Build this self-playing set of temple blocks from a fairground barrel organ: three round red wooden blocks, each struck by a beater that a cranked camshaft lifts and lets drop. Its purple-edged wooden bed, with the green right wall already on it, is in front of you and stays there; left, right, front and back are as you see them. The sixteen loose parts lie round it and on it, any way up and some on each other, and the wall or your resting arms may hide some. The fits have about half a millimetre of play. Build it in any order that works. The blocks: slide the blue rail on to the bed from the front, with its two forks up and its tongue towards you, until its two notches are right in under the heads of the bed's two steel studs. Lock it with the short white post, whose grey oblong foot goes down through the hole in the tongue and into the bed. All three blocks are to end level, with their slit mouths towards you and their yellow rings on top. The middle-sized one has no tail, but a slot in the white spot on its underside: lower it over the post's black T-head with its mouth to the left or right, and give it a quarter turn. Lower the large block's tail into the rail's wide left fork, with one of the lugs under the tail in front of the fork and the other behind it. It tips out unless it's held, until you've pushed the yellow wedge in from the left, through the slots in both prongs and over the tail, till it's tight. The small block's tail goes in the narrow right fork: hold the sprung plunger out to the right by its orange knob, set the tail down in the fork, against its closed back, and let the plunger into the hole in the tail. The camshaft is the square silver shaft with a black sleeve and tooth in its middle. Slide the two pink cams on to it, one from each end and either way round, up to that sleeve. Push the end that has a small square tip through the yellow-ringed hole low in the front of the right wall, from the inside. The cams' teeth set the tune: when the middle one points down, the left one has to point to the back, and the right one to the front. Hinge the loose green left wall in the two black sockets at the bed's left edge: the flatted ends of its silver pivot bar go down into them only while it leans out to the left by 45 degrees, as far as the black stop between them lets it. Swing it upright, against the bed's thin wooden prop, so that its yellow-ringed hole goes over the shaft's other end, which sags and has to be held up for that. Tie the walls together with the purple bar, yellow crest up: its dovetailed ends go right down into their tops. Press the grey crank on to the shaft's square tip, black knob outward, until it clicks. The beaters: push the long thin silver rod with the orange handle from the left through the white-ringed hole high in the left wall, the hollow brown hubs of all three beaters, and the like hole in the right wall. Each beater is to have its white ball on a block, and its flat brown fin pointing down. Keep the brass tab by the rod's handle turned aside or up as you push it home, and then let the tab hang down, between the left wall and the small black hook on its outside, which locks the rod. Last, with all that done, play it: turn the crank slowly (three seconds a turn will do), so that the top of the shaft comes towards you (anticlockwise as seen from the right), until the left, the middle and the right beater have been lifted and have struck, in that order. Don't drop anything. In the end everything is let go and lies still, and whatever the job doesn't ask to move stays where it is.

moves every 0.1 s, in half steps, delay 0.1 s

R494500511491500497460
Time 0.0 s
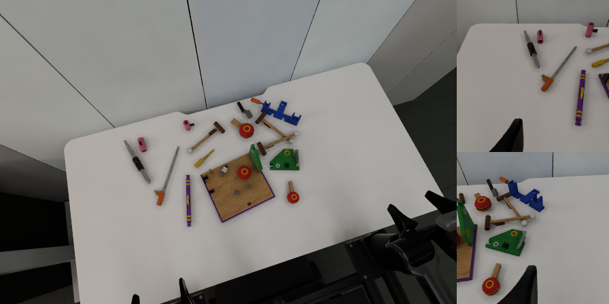C573 R612651265474554580596503529100 L463657216475547585595494532100

R491500520481498494460
R474494540473494491468
R463486553470492494488
R448478560479488499500
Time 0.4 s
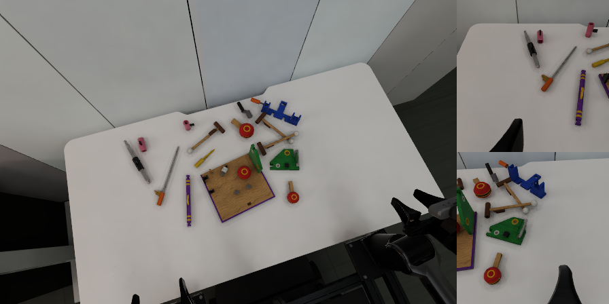C573 R609652268475565572595503530056 L463657216475547585595494532100

R438470563489486507500
R433466562495486513500
R430464563499486516500
R430464563502488518500
